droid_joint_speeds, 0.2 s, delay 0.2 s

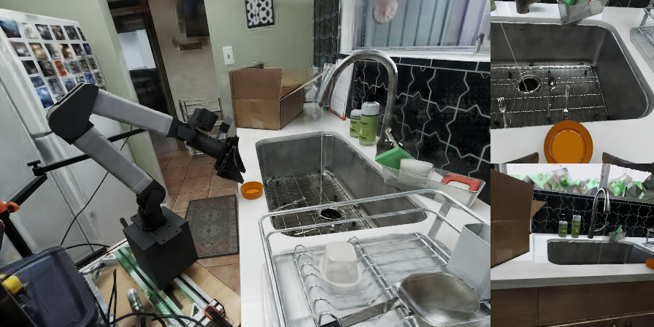R joints -7 65 29 -8 38 24, 260 -124 323, 49 -68 -54, -77 -63 8, 74. Camera -195 -624 687, 62 65 -43, 67 -73 -13

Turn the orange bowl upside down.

[0.61, 0.21, -0.35, 0.53, 0.67, 0.32, 0.01]
